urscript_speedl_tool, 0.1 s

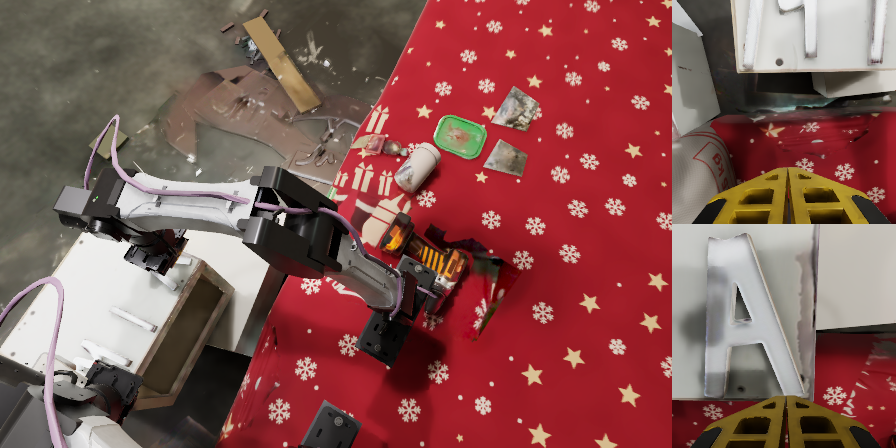R -296 723 218, -5 100 1, 40 2 92, 0. L -311 631 -22, -23 97 9, 40 0 92, 0. Camera 1180, 0 93 36, 100 0 0

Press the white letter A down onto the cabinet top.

speedl(in_tool([-0.005, -0.001, 0.037, 0.01, -0.07, -0.01]), a=5) # right
rq_move(255) # right
speedl(in_tool([-0.001, -0.002, 0.013, 0.03, -0.06, -0.01]), a=5) # left
rq_move(255) # left
